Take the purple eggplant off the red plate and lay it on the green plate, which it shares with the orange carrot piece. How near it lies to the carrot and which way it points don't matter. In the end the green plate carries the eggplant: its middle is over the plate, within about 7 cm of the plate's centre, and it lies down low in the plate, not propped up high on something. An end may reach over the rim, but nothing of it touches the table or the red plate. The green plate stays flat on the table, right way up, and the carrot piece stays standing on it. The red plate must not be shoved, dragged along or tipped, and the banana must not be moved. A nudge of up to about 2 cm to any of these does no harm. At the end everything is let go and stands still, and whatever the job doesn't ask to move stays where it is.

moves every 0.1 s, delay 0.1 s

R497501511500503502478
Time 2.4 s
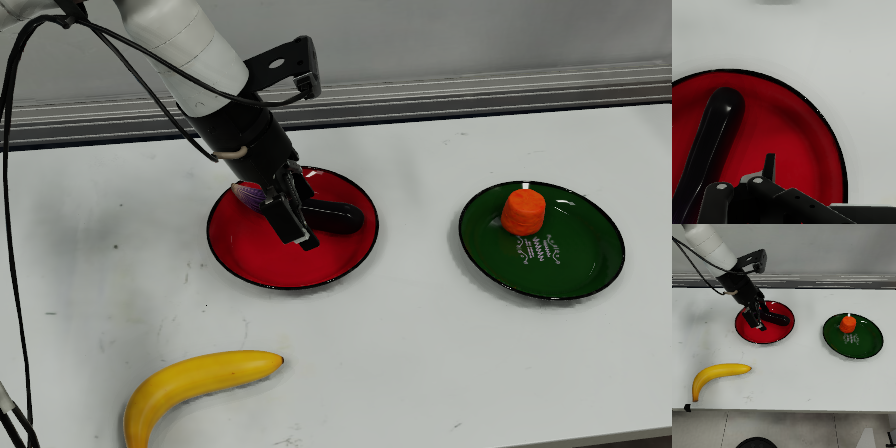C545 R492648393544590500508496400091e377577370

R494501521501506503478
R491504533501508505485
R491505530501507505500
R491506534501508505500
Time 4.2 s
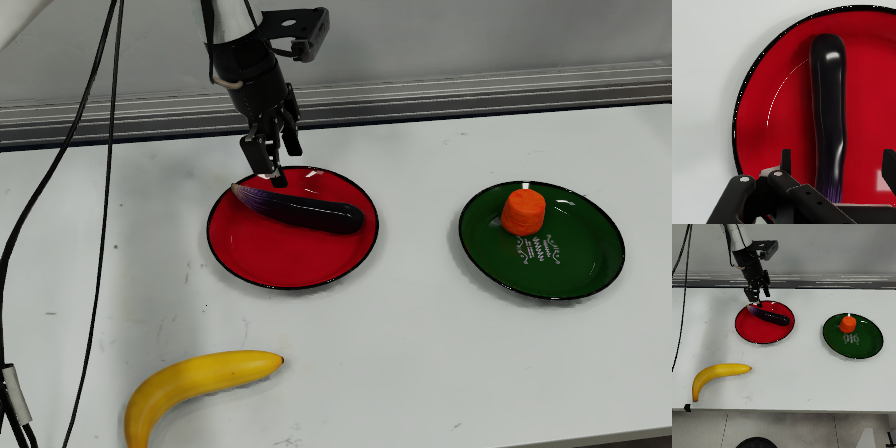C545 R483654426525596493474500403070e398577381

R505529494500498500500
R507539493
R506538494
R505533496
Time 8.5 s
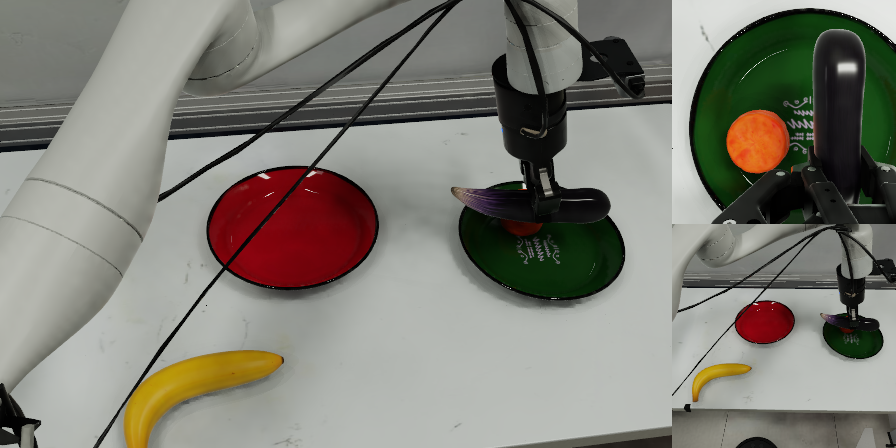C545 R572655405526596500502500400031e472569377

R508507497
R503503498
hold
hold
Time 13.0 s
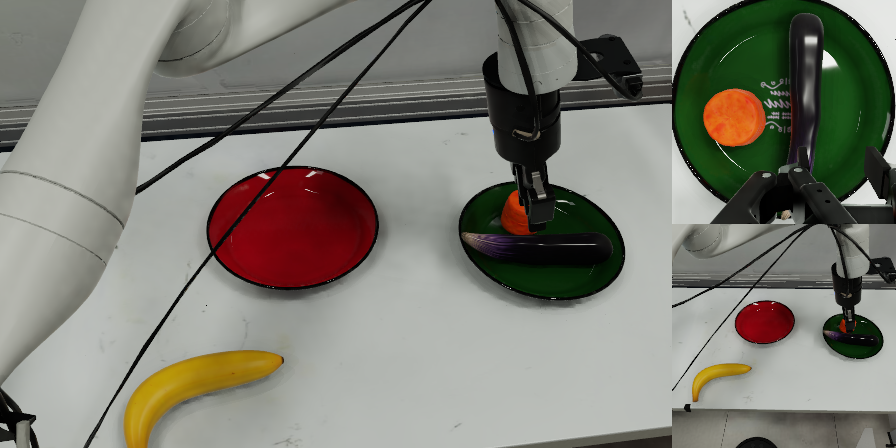C545 R564650400526597501503500400047e464565378

hold
hold
hold
hold
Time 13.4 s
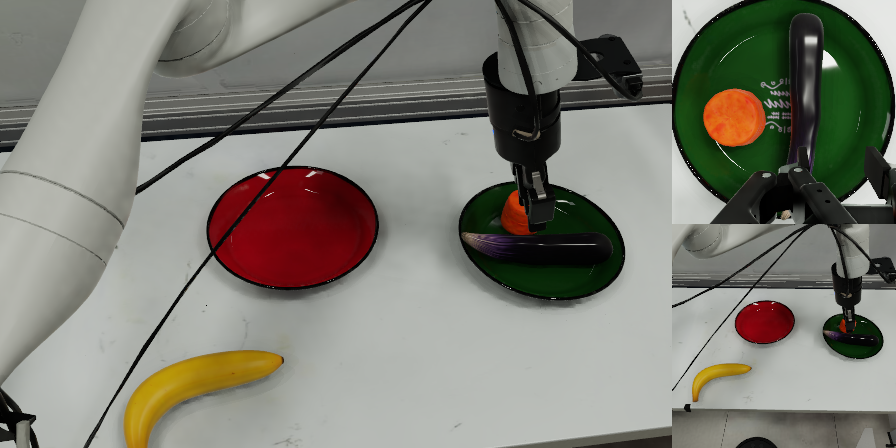C545 R564650400526597501503500400047e464565378

done
